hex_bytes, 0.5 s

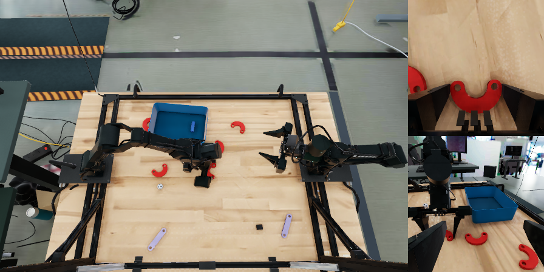R 232 859 346, -95 13 28, 27 -4 96, 80. L 44 1023 287, 43 90 -7, -18 1 -98, 72. Camera 1036, 1 92 40, 100 -1 0

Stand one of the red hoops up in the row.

8008008008008008000008848056DE7FE7F57FF9DC
